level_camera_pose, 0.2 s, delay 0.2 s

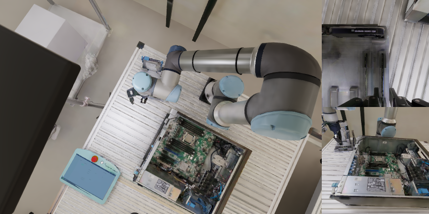R -69 942 143, 0 100 0, -24 0 -97, 20. Camera 1028, 1 100 7, 100 -1 0
R483736286500600500476500403020

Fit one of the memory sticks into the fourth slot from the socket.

R483739286500600500476500403020
